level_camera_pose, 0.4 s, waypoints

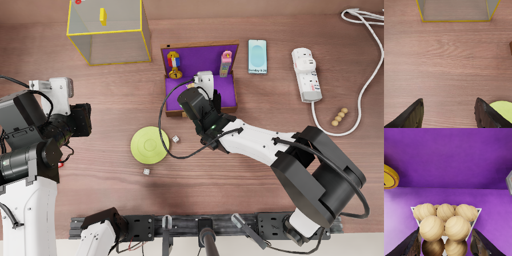R 23 693 341, -5 58 82, 100 -1 6, 39. L -285 557 228, -3 72 70, 100 0 5, 44. Camera 785, -1 95 30, 100 1 0
R506673335495558582600499506039 L429639307497572570600500505044

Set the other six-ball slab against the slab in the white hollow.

R506673337496555583600499505028
